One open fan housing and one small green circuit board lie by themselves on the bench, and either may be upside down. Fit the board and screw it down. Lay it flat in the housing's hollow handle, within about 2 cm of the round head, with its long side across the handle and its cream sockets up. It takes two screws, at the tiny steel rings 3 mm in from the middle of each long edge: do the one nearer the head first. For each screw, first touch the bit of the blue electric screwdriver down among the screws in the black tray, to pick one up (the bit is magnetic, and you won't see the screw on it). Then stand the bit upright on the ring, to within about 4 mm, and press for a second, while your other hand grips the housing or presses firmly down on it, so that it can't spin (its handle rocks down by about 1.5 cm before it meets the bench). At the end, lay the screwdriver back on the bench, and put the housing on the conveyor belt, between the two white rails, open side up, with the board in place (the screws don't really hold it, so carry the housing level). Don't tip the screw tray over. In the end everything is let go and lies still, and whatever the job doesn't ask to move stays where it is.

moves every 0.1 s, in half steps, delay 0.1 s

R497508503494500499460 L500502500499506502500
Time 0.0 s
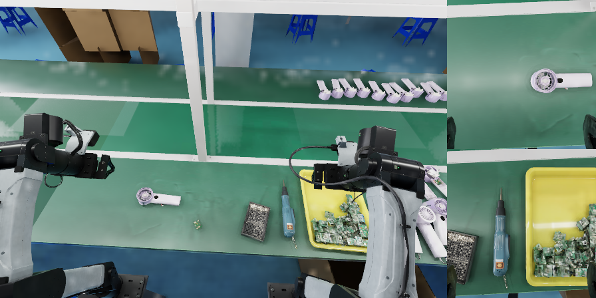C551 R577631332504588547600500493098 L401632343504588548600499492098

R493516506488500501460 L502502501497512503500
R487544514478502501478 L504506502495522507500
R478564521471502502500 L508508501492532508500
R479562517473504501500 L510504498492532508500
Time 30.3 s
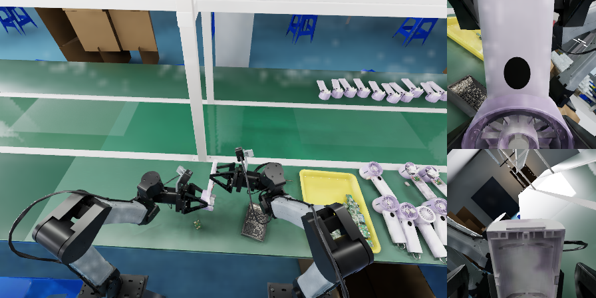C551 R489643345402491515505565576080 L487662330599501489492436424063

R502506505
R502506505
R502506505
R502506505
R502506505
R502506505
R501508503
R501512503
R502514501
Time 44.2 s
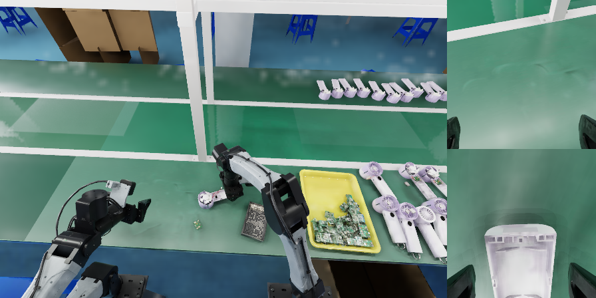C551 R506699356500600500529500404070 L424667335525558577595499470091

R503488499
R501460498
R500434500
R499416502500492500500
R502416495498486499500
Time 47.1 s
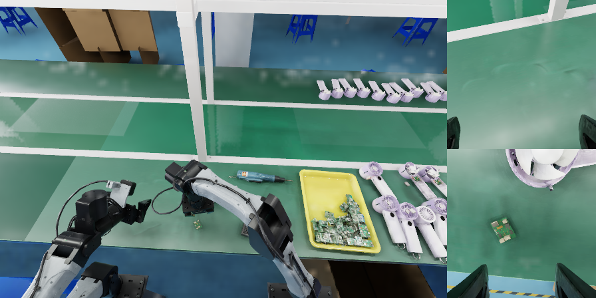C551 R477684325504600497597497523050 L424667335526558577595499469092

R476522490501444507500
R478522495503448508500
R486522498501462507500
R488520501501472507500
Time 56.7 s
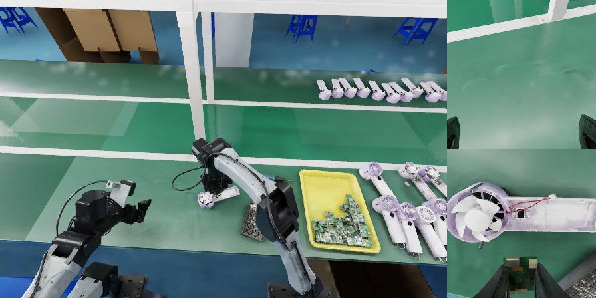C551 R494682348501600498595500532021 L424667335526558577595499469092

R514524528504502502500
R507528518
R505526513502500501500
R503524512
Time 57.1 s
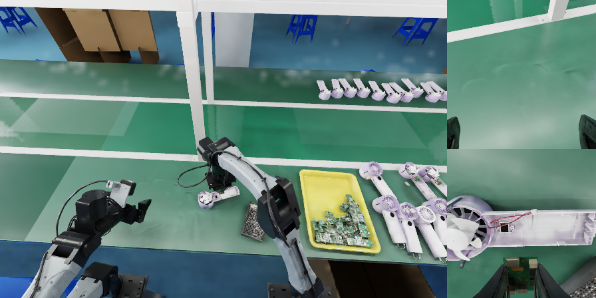C551 R495686350501600498595500530021 L424667335526558577595499469092

R501522512
R504522511
R504524511
R502522510
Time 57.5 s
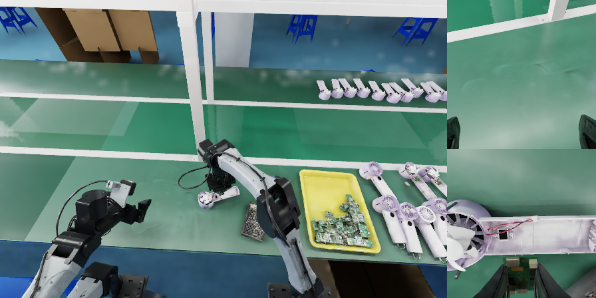C551 R495688351501600498595500530021 L424667335526558577595499469092

R502516510
R501510507
R501506507
R504506506
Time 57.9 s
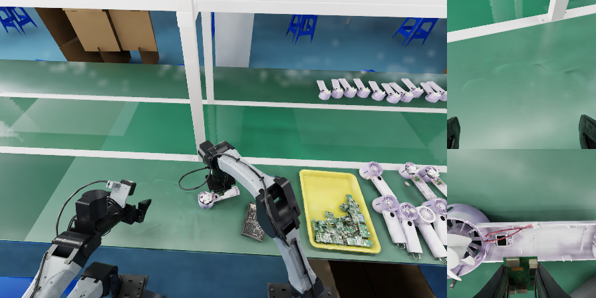C551 R495690351500600498595500530021 L424667335526558577595499469092

R504504506
R505504504
R505504504
R505504504
R505504504
R504502506
R504502506
R504502506
R504502506
R498504504502500501490
R492506503
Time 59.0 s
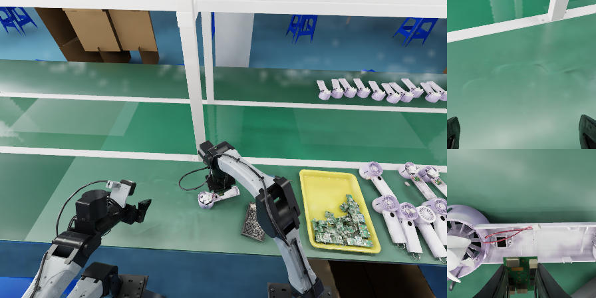C551 R495690351500600498595500530022 L424667335526558577595499469092

R487512501499502502504
R485516500
R485514500
R484512502501502503490
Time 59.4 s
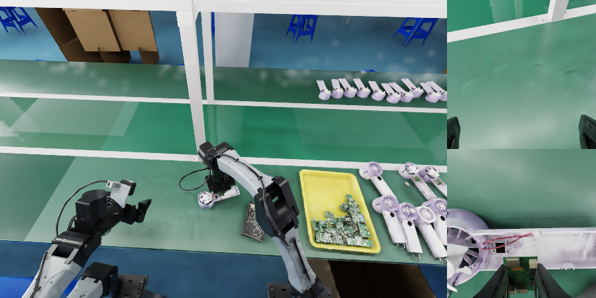C551 R495693351501600497595500530022 L424667335526558577595499469092

R486508503
R487508501503502503504
R487510499
R491512496
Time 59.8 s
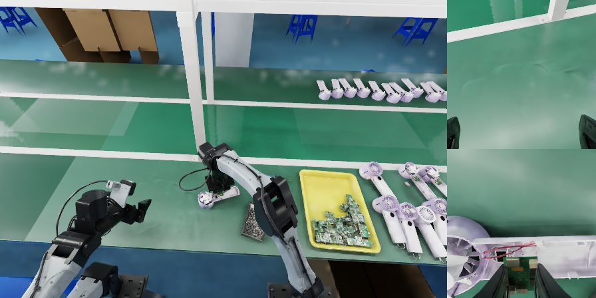C551 R494694352500600498596500530022 L424667335526558577595499469092

R492508494499502502490
R492506494
R492504494499502502504
R492504494
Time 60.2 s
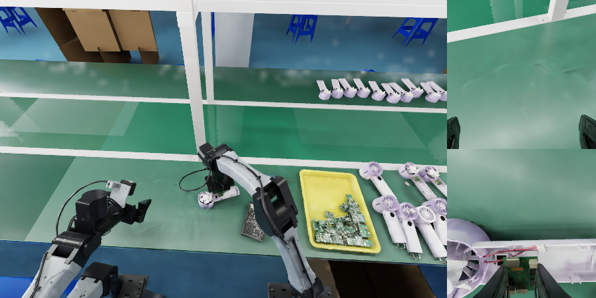C551 R494695353500600498596501529022 L424667335526558577595499469092

R492504494
R494504493500500500490
R494504493
R494502493500500500504
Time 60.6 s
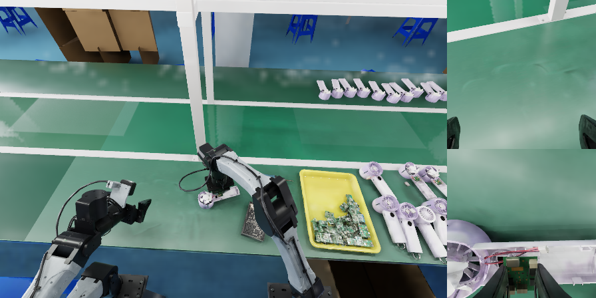C551 R494695352500600498596501529022 L424667335526558577595499469092

R495500498
R495498498
R495498496500502500490
R495498496
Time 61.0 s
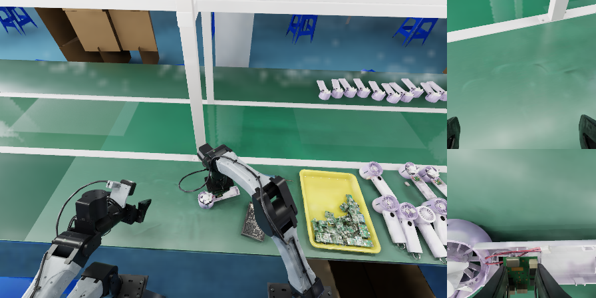C551 R494695352500600498596501529022 L424667335526558577595499469092

R495498496500500500504
R497498497
R497498497
R495498496500500500490
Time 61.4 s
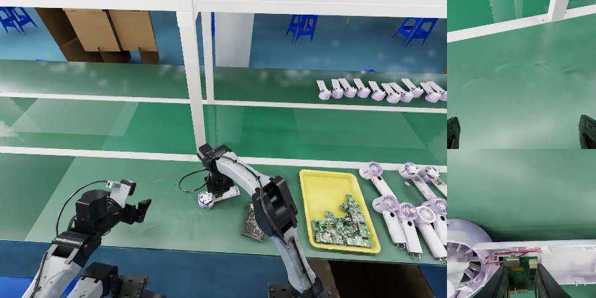C551 R494695352500600498596501529022 L424667335526558577595499469092

R495498496
R497498497500500500504
R493500495
R492500494
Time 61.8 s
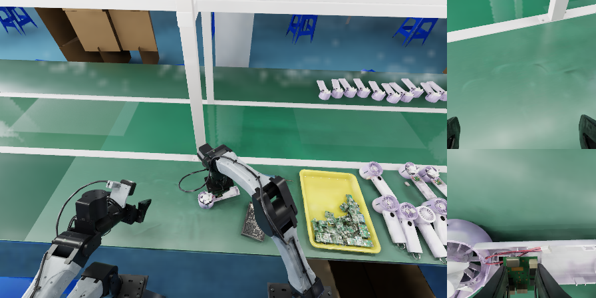C551 R494695352500600498596501529022 L424667335526558577595499469092

R491500492499500502490
R489500491
R491500492499500502504
R493500495
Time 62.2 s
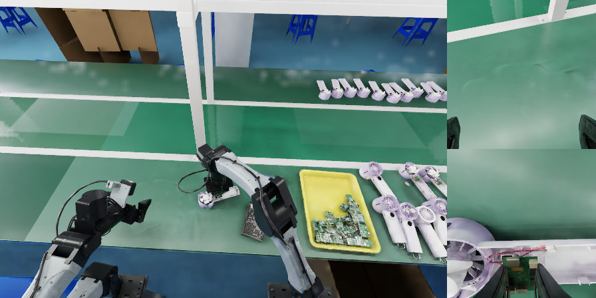C551 R493695351499600498596501529022 L424667335526558577595499469092

R495500496
R495500496499500502490
R495500496
R495498496499500502504
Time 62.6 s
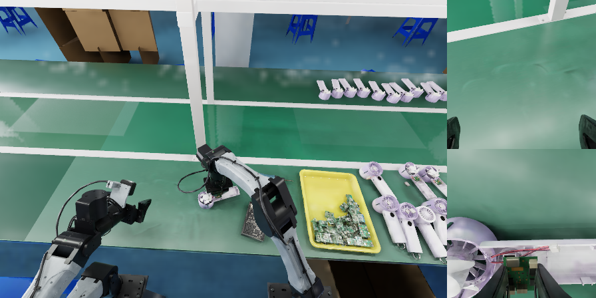C551 R493696351499600498596502529022 L424667335526558577595499469092

R497498497
R497498497
R497498497500500500490
R497498497
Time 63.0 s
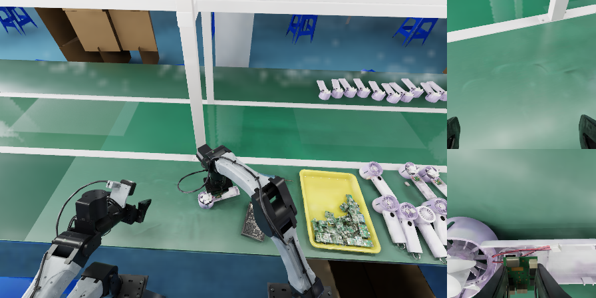C551 R493696351499600498596502529022 L424667335526558577595499469092

R497498497500500500504
R497498497
R497498497
R497498497500500500490
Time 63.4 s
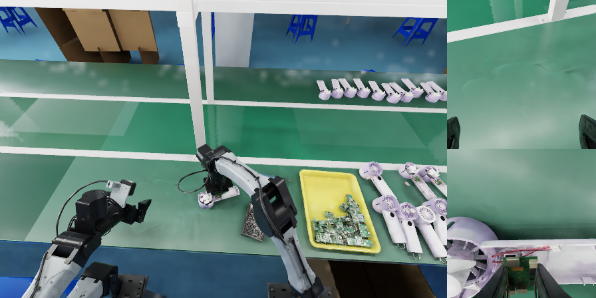C551 R493696351499600498596502529022 L424667335526558577595499469092

R497498497
R497500497500500500504
R497502497
R497506497
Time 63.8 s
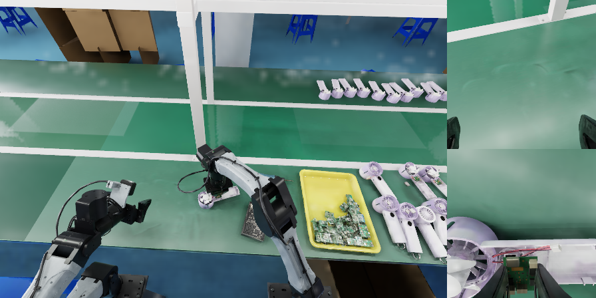C551 R493696351499600498596502529022 L424667335526558577595499469092

R496510498500500500490
R496514498
R496516498500500500504
R496518498
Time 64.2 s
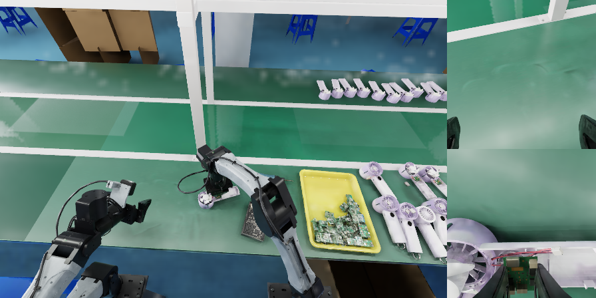C551 R493697351499600497596502529022 L424667335526558577595499469092

R496520498
R496516498502500501490
R496512498
R496506500502500501504
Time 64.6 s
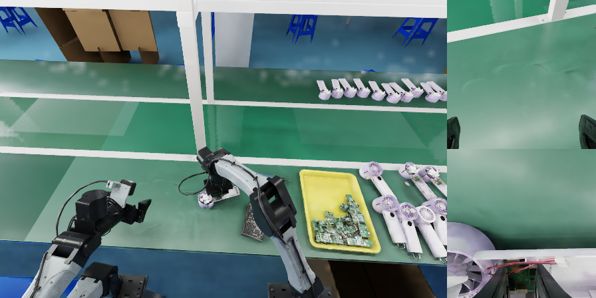C551 R493700351499600497596501529021 L424667335526558577595499469092

R496502498
R497502497
R497502497500500500490
R497502497
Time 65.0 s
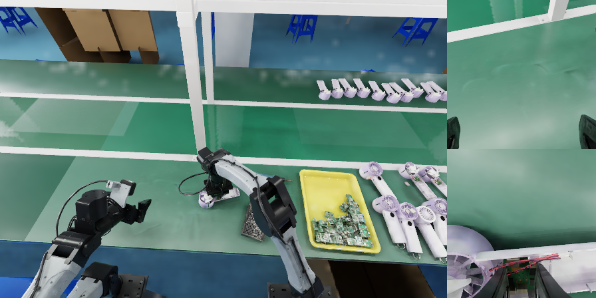C551 R493700351499600497596501529022 L424667335526558577595499469092

R497502497500500500504
R496502498
R496502498
R496502498500500500490
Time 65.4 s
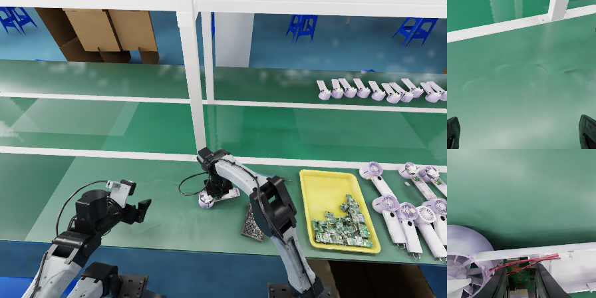C551 R493700351499600497596501529022 L424667335526558577595499469092

R496502498
R496502498500500500504
R496502498
R496502498
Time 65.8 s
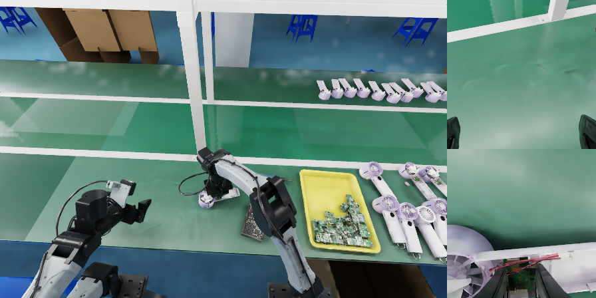C551 R493700351499600497596501529022 L424667335526558577595499469092

R496502498502500501514 L504500500500506500500
R496502498500500500508 L508500501501512498500
R498502499 L524500504503526497500
R497500497 L542500508507540494500
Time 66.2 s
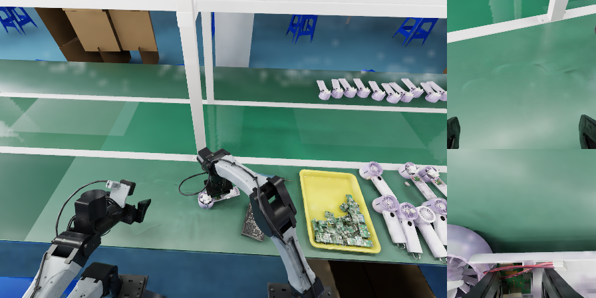C551 R493700351500600498596501529030 L424667335528557577594499467092

R498496499 L571504512508552492500
R498492499 L592510514508558492500
R498492499 L577506509509544495500
R498474499 L581502509511542494500
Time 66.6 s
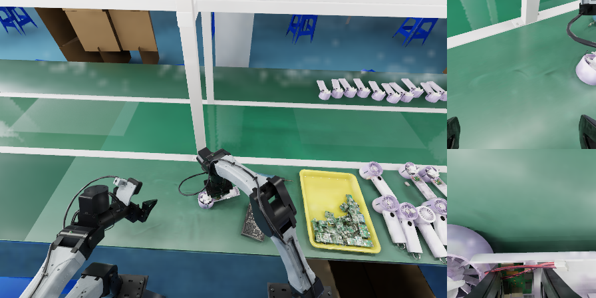C551 R493700351500600498596501529030 L433669338545557569585496447092

R498456499 L584502513512540492500
R498448499 L585502515512540492500
R498434499 L589512517510540491500
R502426496499498502500 L589514517512540492500
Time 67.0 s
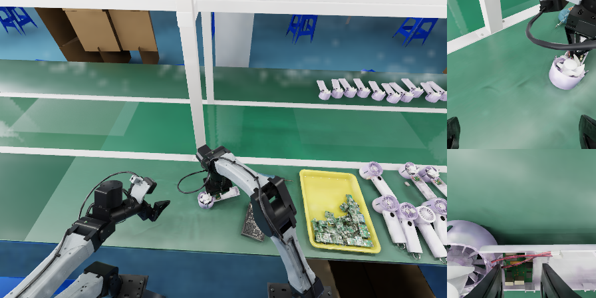C551 R492695352499600498596501529030 L445672340558554561574495433092

R504422495 L587506516515540491500
R513424495498490499500 L589510515515542491500
R520424494496482498500 L591512516516544489500
R522436494497478497500 L579506513516540489500
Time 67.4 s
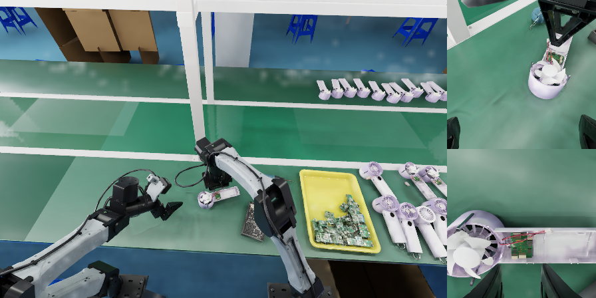C551 R492684352498600500595502532030 L457678342570552549561494421092

R542444503497468497532 L574506515519544486500
R561454509496456494532 L573506519522550484500
R584458522498452495518 L563512515522546485500
R594458530499450497500 L548518506519542486500
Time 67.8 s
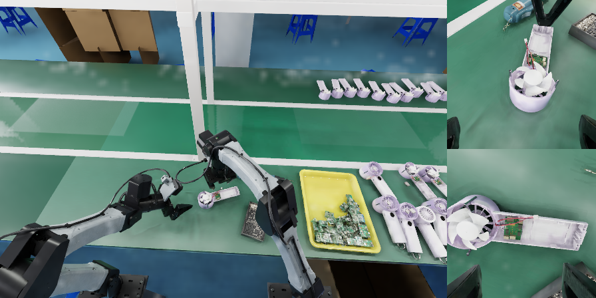C551 R497678354499600499588502547061 L466686344579549536545493411092

R581462524501454498500 L534506502518532488500
R579460524502454501500 L526500500516524489500
R580460526504454502500 L519498502512516492500
R584458528505454502500 L514500502510512493500
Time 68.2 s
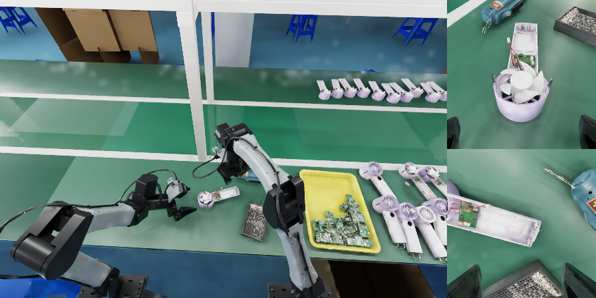C551 R510678359500600495578503563061 L469688344585544529534497406092

R589458530508454501500 L511502500507510494500
R593460532508454501500 L508504497503508497500
R592464529508454501500 L506502496502508496500
R564464517508464501500 L506502496501506498500
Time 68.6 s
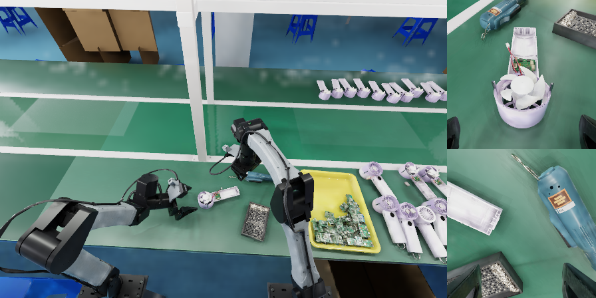C551 R524677365500600495565504576061 L470689344586542529533499406092

R564470517508462501500 L504504495501506498500
R569476522508460501500 L504504495
R575480524508458501500 L504504495
R583490530508454501500 L505506493
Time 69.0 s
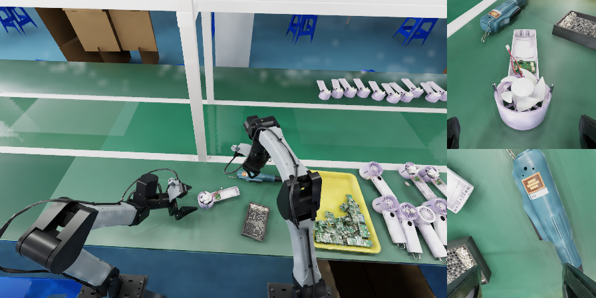C551 R533678368500600496552504585061 L470688345586542529532500405092

R583500530506450501500 L505506493
R565502522504454500500 L503506493
R549514517504454500500 L503506493498506499500
R538526512503458499500 L503506493498506499500
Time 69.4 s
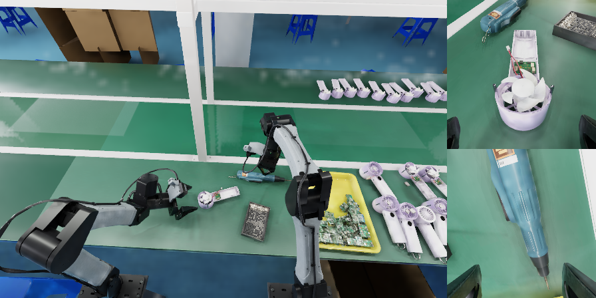C551 R545679373499600499536502593061 L470688345586542529532500405092

R531532509501460498500 L503506493496506498500
R522514510503472499500 L503506493496506498500
R518512510505478498500 L503506493
R516514507503484499500 L503508493
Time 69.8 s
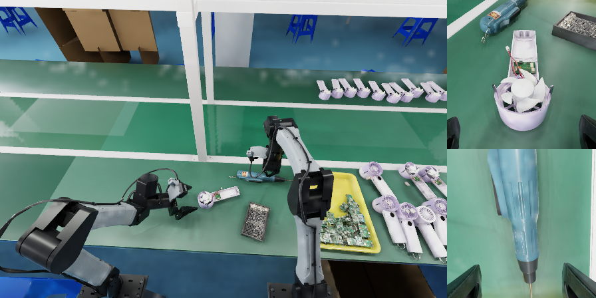C551 R547684374500600498521502598061 L470688344586542529532500405092

R516518503501488498500 L502508495
R515510505503490499500 L502508495
R514512502501492498500 L502506495
R513512501501494498500 L504506495
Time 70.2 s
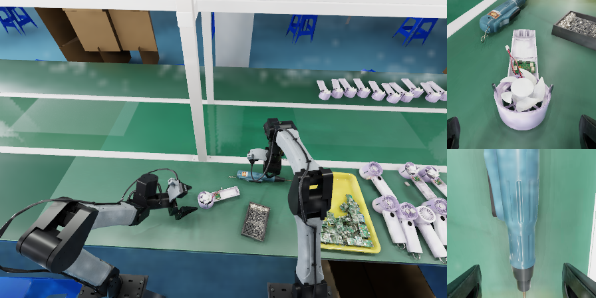C551 R548687374500600498516502599061 L470688344586542529532500405092

R513510501 L505506493
R511508500 L504506495
R512500499 L504506495
R511494500 L504504495
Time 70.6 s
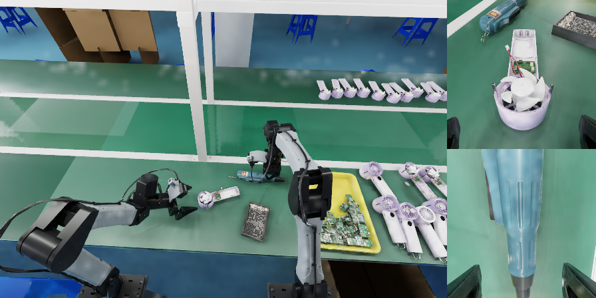C551 R548690374500600498515502599061 L470688344586542529532499405092

R512492499 L505504493
R512492499 L505504493
R512492497 L504504495
R512492497 L504504495
R512492497 L504504495
R512492497 L504504495
R512492497 L504504495
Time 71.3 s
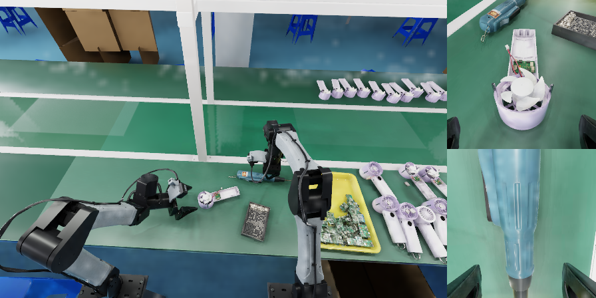C551 R548690374500600499515501599061 L470689344586542529532499405092

R511492496 L504504495
R509492495
R508492497
R509492495
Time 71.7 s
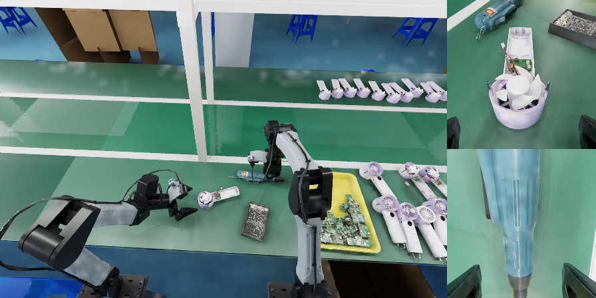C551 R548690374500600499515501599061 L470689344587542527530498405092

R508492497
R508492497
R508492497
R508492497
R508492497
R506492496
R504492495
R502492496
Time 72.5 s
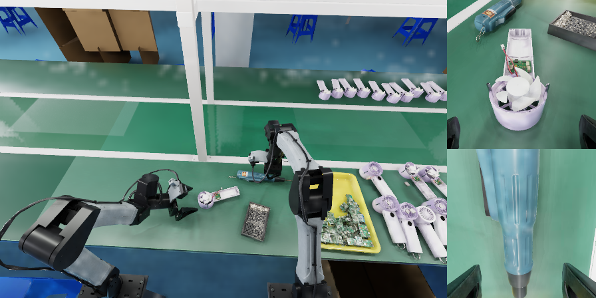C551 R549690374501600499514501599061 L471689344587541527530498405092

R500492496
R500492496
R502492496
R502492496
R500492496
R500492496
R500492496
R500492496
R500500496 L505502502
R500508496500502500500 L513506506
R502522496 L526514511500502500500
R500532500504504500500 L535520515
R499534506506504501500 L540522518
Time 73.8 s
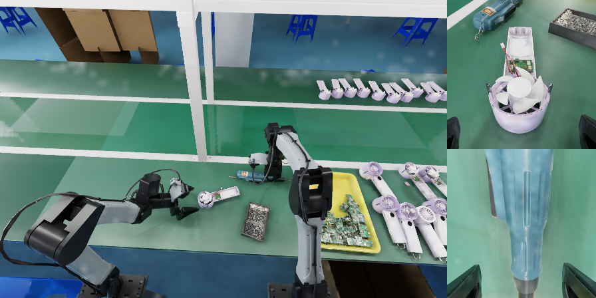C551 R549694372501600495514505599061 L473692345587542524528498404092

R499528513508504501500 L536520518
R497514521513504501500 L526512520504496500500
R498512519511504500500 L521508518504494500500
R498512514508504501500 L519506517503494499500
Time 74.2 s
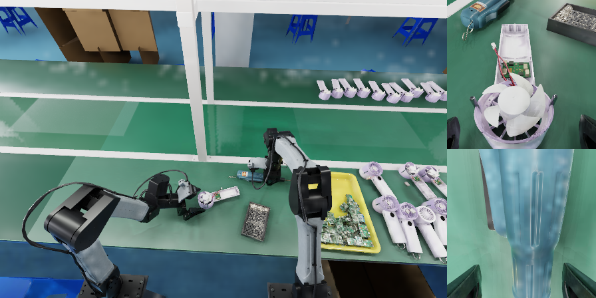C551 R549700372501600495514505599061 L478695346588542523526498404092

R498508514508504501500 L518508514502494501500
R499506513508504501500 L512508512
R498508510506504501500 L510508511500494500500
R499506508505504502500 L510510511500494500500
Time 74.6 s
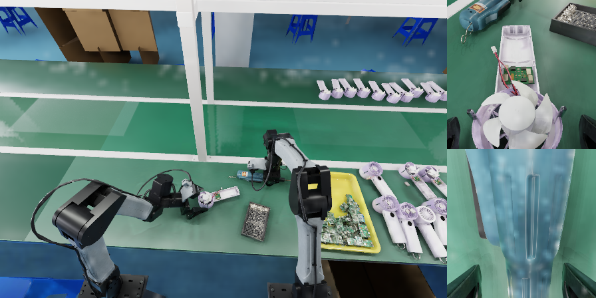C551 R549702372501600496514503599061 L481696347588542523526499404092

R498504510505504502500 L511510509
R499502508 L509506508
R499500508 L508502508
R499498508 L505502509
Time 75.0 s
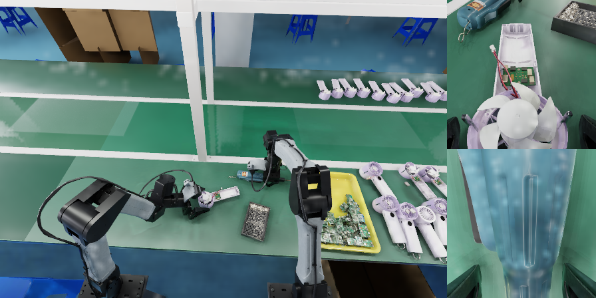C551 R550702373501600497515503599061 L482698348588542523526499404092

R498498505 L503502508
R498498505 L502502505
R498498505 L500502504
R498498505 L500502504
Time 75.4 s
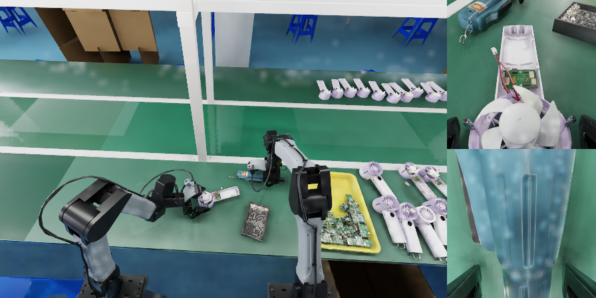C551 R550703373501600497515503599061 L483698348588541524526499404092

R498496505 L500502504
R498496505 L500502504
R498496505 L500502504
R497496503 L500502504
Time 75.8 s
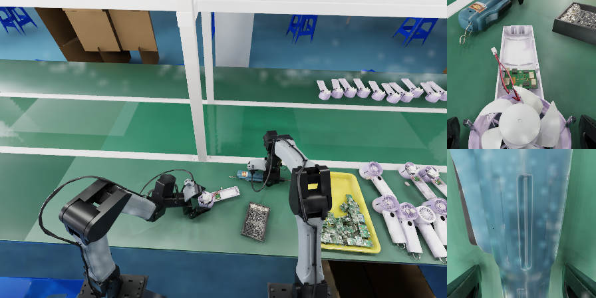C551 R550703373501600498515502599061 L483698348588542524527499404092

R497496503 L501502503
R497496503
R497494503
R497494503
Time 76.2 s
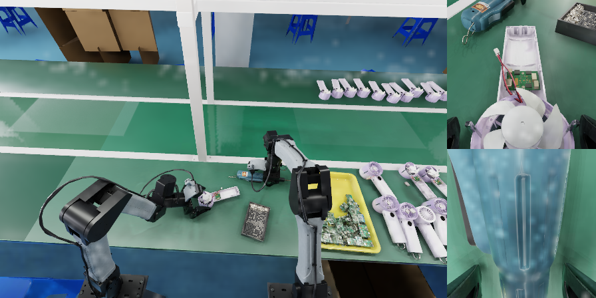C551 R550703373501600498516502599061 L483697349587542525528499404092

R497494503 L498504499
R497494503
R497494503
R497494503
R497496503502500501460 L498502499500500500460
R497496503502500501460 L499502497500500500460
